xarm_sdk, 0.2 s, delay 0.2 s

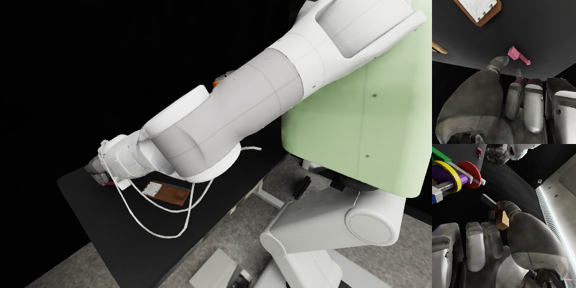R 462 -26 267, 17 93 -33, -95 24 20, 17, tips -42 -83 194, -42 -107 195, -24 -79 96, -4 -83 91, 16 -88 80. L 532 444 71, 23 -15 -96, 79 60 10, 30, tips -45 75 197, -44 113 197, -25 76 99, -5 79 94, 14 82 85. Camera -67 610 564, 53 -62 -57, -76 -65 0
right.set_servo_cartesian([462.3, -26.3, 266.7, 149.4, 67.4, -133.0])
right.set_gripper_position(148)
right.move_thumb(-42.5, -83.2, 194.5)
right.move_index(-41.5, -107.4, 195.5)
right.move_middle(-23.9, -78.6, 96.1)
right.move_ring(-4.3, -82.7, 90.8)
right.move_little(16.3, -88.3, 79.6)
left.set_servo_cartesian([532.2, 444.0, 70.8, 174.4, 14.5, 125.6])
left.set_gripper_position(265)
left.move_thumb(-44.6, 74.9, 196.9)
left.move_index(-43.7, 112.6, 196.7)
left.move_middle(-24.8, 76.3, 99.4)
left.move_ring(-4.7, 78.7, 94.2)
left.move_little(14.1, 82.2, 84.5)

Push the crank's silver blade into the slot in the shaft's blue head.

right.set_servo_cartesian([475.3, -35.4, 251.5, 154.5, 75.6, -122.4])
right.set_gripper_position(0)
right.move_thumb(-42.4, -83.4, 194.4)
right.move_index(-41.6, -107.5, 195.5)
left.set_servo_cartesian([532.2, 443.9, 70.9, 174.4, 14.6, 125.6])
left.set_gripper_position(282)
left.move_thumb(-44.4, 75.5, 196.7)
left.move_ring(-4.8, 78.8, 94.1)
